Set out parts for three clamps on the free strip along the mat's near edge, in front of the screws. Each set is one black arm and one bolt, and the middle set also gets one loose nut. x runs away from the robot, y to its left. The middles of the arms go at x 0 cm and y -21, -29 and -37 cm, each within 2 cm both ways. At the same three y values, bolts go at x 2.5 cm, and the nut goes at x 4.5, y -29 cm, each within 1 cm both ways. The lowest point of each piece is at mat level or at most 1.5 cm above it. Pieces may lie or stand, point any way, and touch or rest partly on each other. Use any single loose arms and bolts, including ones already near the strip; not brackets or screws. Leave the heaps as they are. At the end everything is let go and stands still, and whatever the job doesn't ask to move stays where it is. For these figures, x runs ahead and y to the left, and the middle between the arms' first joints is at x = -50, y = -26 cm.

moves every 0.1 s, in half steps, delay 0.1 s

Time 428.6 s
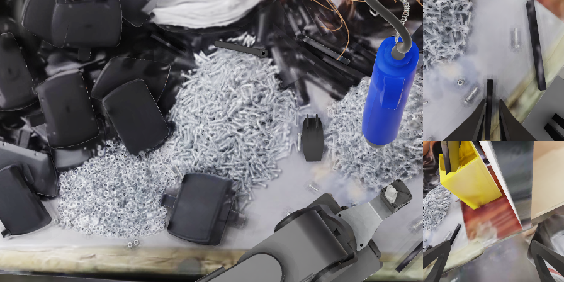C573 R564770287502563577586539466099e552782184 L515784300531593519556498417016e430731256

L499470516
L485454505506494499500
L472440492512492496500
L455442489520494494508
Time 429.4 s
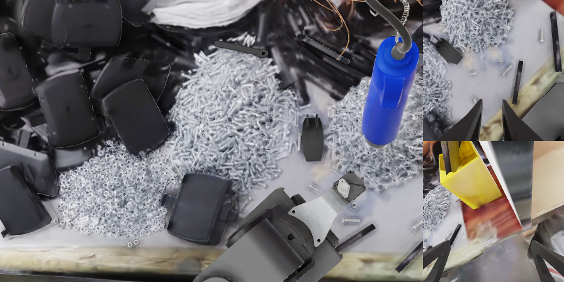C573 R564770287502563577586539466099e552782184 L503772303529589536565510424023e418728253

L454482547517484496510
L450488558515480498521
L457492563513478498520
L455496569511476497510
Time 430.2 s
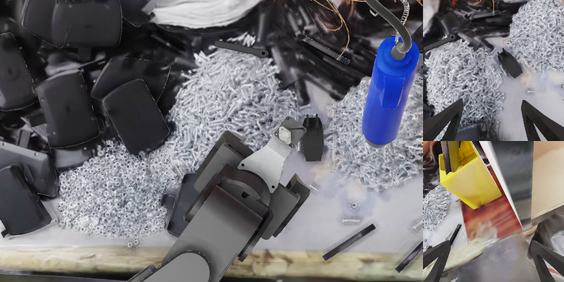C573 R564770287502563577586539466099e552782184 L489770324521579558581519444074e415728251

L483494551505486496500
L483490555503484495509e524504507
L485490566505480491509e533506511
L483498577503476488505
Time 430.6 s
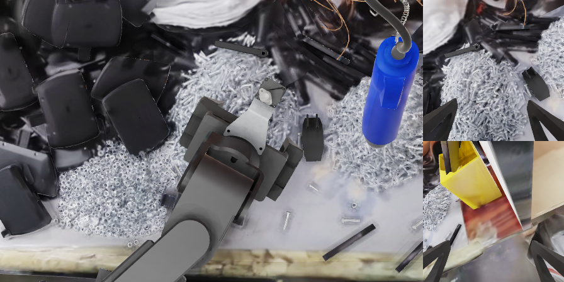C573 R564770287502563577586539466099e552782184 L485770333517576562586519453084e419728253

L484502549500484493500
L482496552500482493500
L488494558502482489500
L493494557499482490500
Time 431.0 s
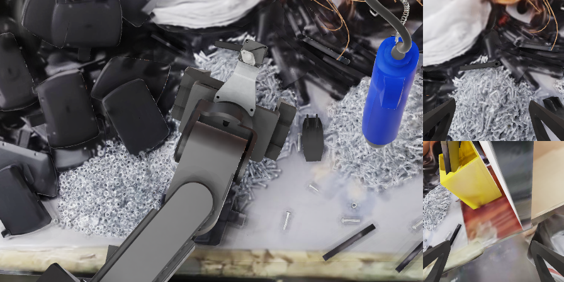C573 R564770287502563577586539466099e552782184 L482771346513574566593514467088e426728256

L491496546498486492500
L488496535500490493500
L489498529499492494500
L497500524499494494500
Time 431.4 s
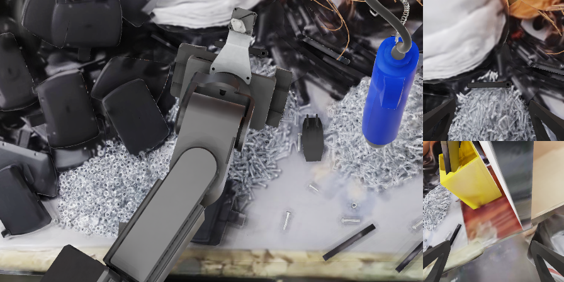C573 R564770287502563577586539466099e552782184 L481772354511574566596510474088e433726259

L502496523500494496500
L503496518
L501496517500496496500
L500494519500496496500
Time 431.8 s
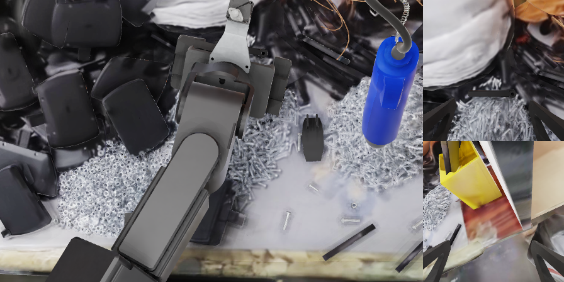C573 R564770287502563577586539466099e552782184 L481773358510574566597508476088e437724260

L500494519
L502492515500498496500
L502492508
L502492504
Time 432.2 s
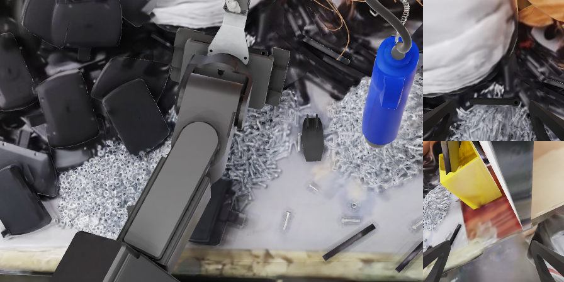C573 R564770287502563577586539466099e552782184 L480774360510574566597507477088e440723261

L505490503
L505490503
L505490503
L505490503
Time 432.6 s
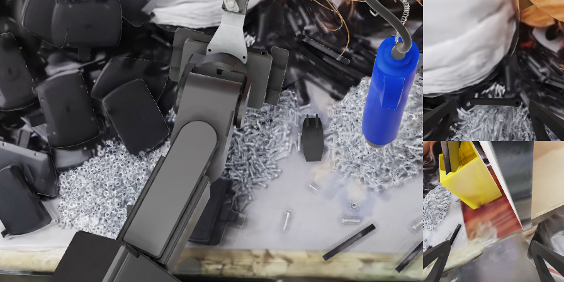C573 R564770287502563577586539466099e552782184 L480774360510574566597507478088e440722261

L504492500
L504494500
L504496500
hold
L503496499
L503496499
L503498499
hold
L504512498
L508528498498500499500
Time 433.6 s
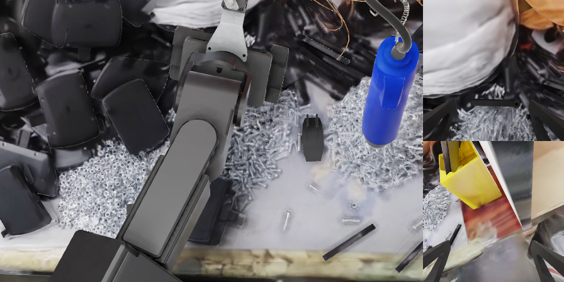C573 R564770287502563577586539466099e552782184 L480773361510574567597506478088e440722261

L508536495
L500534496
L493526496
L493524496
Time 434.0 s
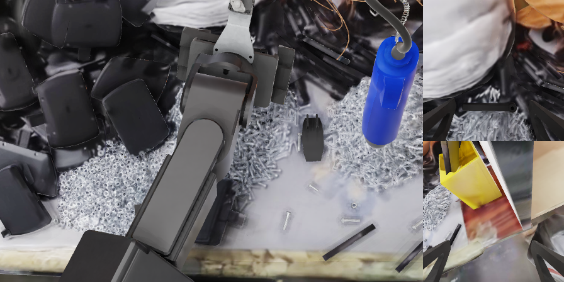C573 R564770287502563577586539466099e552782184 L482775361511573567597506477088e443722262

L500522496
L501522494
L501520494497500501468
L499518494497498501468
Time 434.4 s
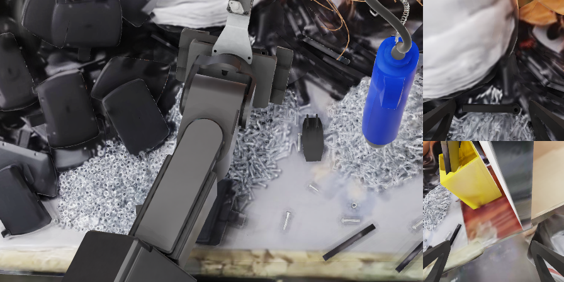C573 R564770287502563577586539466099e552782184 L482777362511573567597506478081e444722262

L500514493497500501482
L500512493497500501489
L499496494497500501489
L499480494500500500489
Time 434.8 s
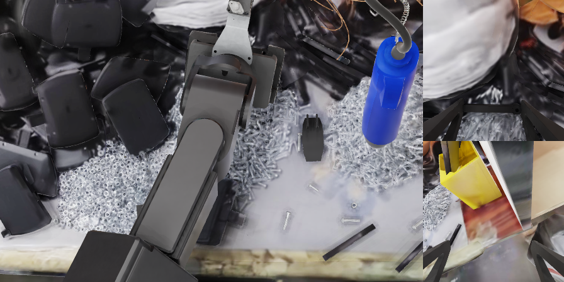C573 R564770287502563577586539466099e552782184 L482778362510574567597506478067e444722262

L496470491
L494464487
L492466483
L494468480
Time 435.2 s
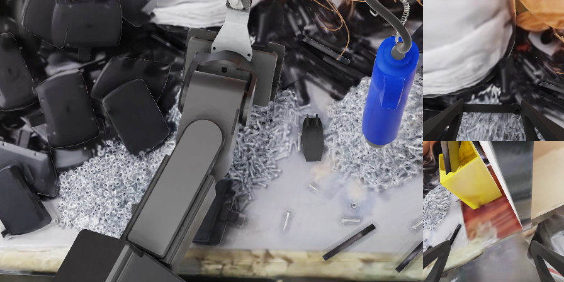C573 R564770287502563577586539466099e552782184 L482772361510574567598506479067e441722261

L498480487
L499494494
L495504497
L493506496
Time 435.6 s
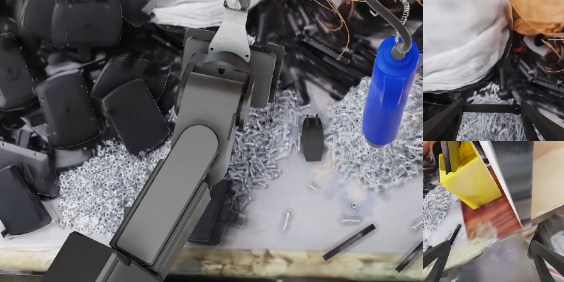C573 R564770287502563577586539466099e552782184 L482768359511573567597505478067e436722261

L493506496
L493506496
L490506496
L492506498
L490506496
L492506498
L492506498
L492506498
L492506498
L497504470
L504502444498496499490
L522504427499500497490
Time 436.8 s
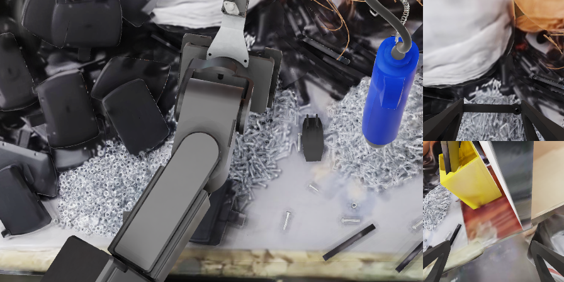C573 R564770287502563577586539466099e552782184 L480768355508574567598506481067e434724259

L537500424502502497490
L540496424502500497490
L529498450
L526502450501502498490
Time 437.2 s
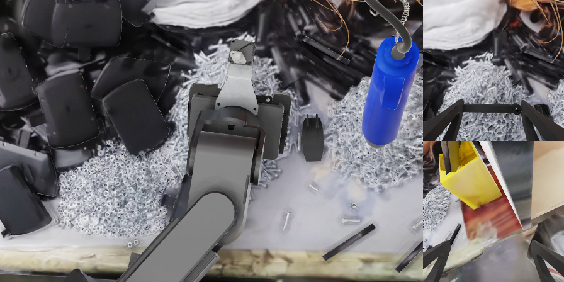C573 R564770287502563577586539466099e552782184 L483769343506575566599505485067e429732255

L516504439501496498490
L527514422499500497490
L522514445
L523510448501502498490e499532478
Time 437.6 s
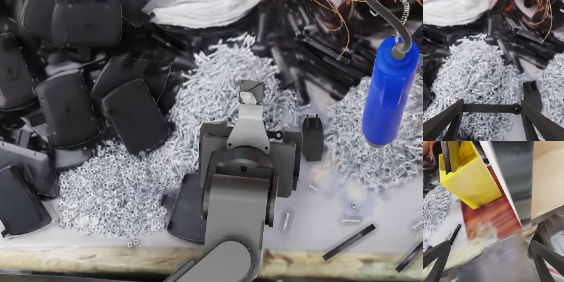C573 R564770287502563577586539466099e552782184 L487771331506575566599503488067e427737251

L513510440501496498490e500536474
L528522421497498493490
L524516446
L523512451499502497490
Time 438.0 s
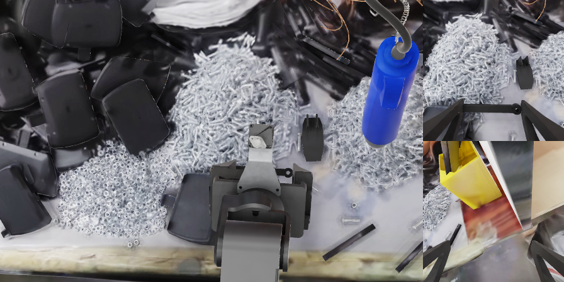C573 R564770287502563577586539466099e552782184 L489773320504574567600502491068e427744246

L516514444501496498490
L525522433499500497490
L523524444
L517516461500500500490
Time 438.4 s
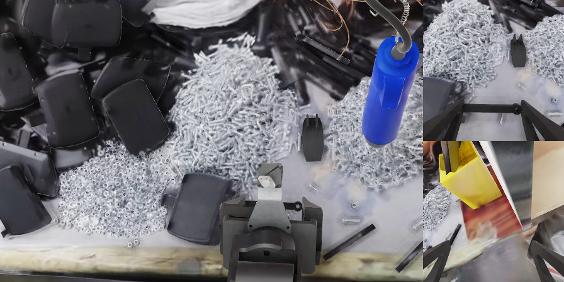C573 R564770287502563577586539466099e552782184 L491776311503574567600501494068e427747244

L513514471
L516520470
L514518473498500499490
L514512481e508518486
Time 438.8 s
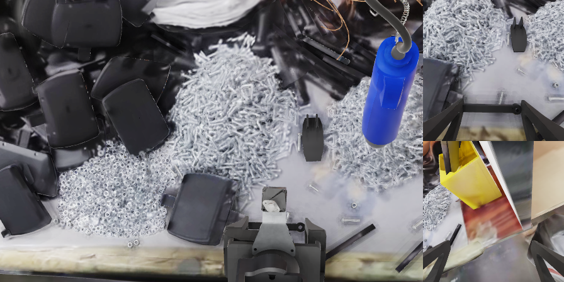C573 R564770287502563577586539466099e552782184 L492779305501574567600502496068e427750241

L517506484e509516489
L517512484
L514508492
L514512492
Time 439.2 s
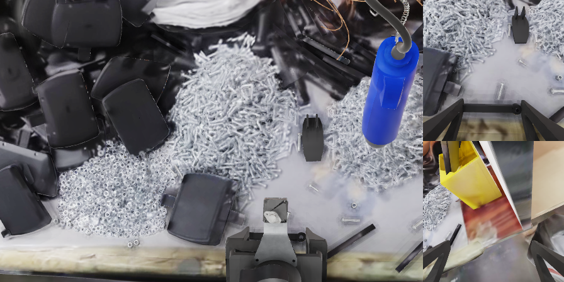C573 R564770287502563577586539466099e552782184 L492782303500574567600502497068e428753239

L512514491
L511510493
L509504496
L509502496
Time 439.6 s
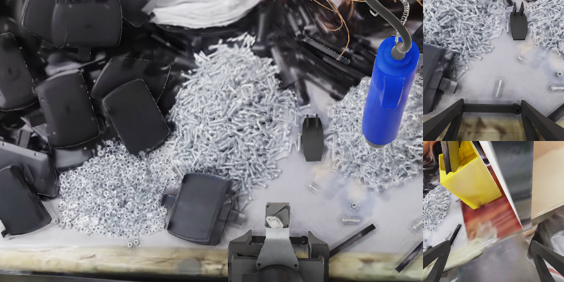C573 R564770287502563577586539466099e552782184 L493783302501574568600502497068e428754238

L511500497
L509502496
L509502496
L509502496
L508502498
L508502498
L508502498
L507502497
L508502498
L507502497
L507500497
L507500497
L506502499
L506502499
L506502499
L507502497
L507500497499500497514
L507500497499500497514
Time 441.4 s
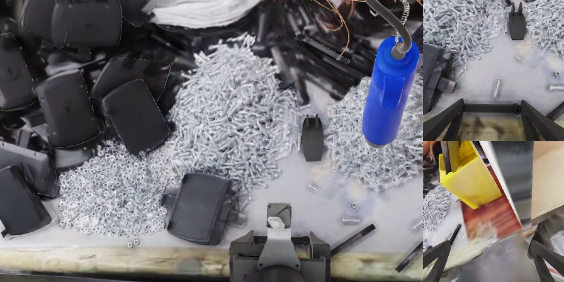C573 R564770287502563577586539466099e552782184 L493783302501574568600501497069e429754238

L507502497498502499511
L506502499
L506502499
L504502500
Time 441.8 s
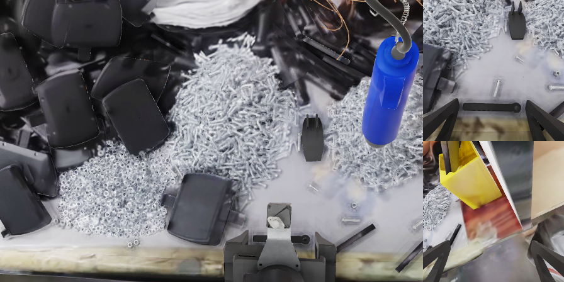C573 R564770287502563577586539466099e552782184 L493783302502574568600501496080e429754238

L504500500
L506486506
L506472513
L511458505497506493500
L519446495495512490500
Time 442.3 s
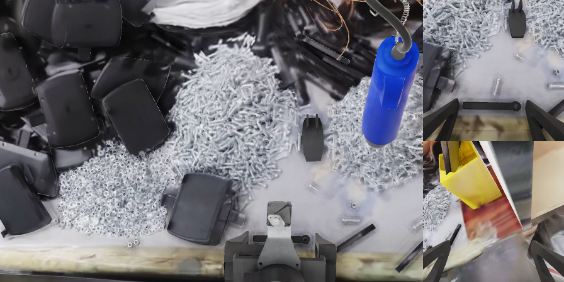C573 R564770287502563577586539466099e552782184 L493782301502576565600500496080e428753239

L527446479489520484500
L524452473483524482500
L519452477484522481500
L523452479485524479500
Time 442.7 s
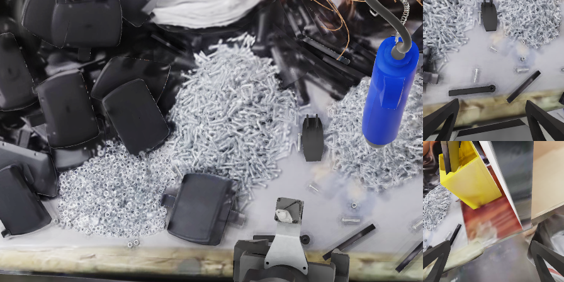C573 R564770287502563577586539466099e552782184 L500776296520583553598488482080e426751240

L519454477489518484500
L512456477493512489500e483476513
L510468487498508492500e486478515
L497478505506502499500
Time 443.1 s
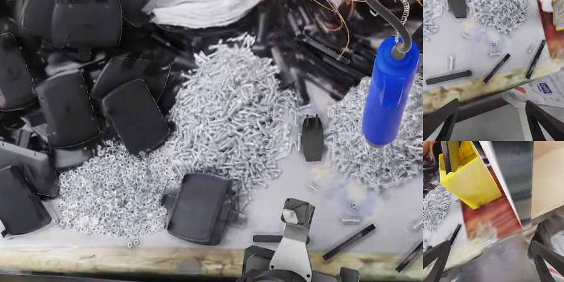C573 R564770287502563577586539466099e552782184 L505769290536584540592474472080e423749241

L494496501
L494498501
L496498500
L496496502
L497496501
L497498501
L497498501
L497498501
L497498501
L497498501
L497496501
L497496501
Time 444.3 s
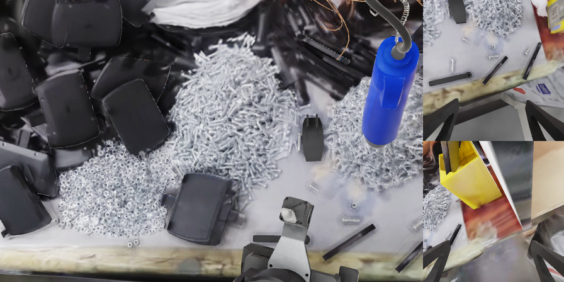C573 R564770287502563577586539466099e552782184 L504768290536584541592474472080e423748241

hold
hold
L499496502
hold
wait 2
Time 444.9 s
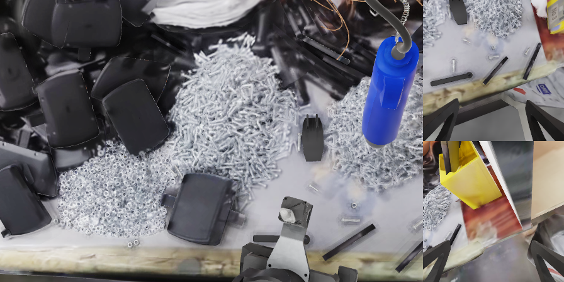C573 R564770287502563577586539466099e552782184 L504767290536584541592474471080e422747242

hold
hold
hold
hold
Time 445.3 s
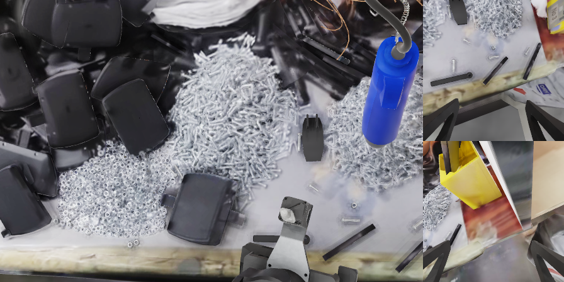C573 R564770287502563577586539466099e552782184 L504767290536584541592474471080e422747242

hold
hold
hold
hold
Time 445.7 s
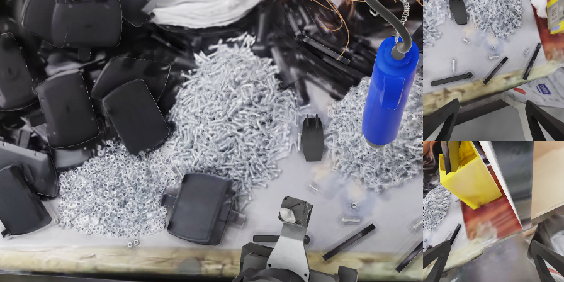C573 R564770287502563577586539466099e552782184 L504767290536584541592474471080e422747242

done
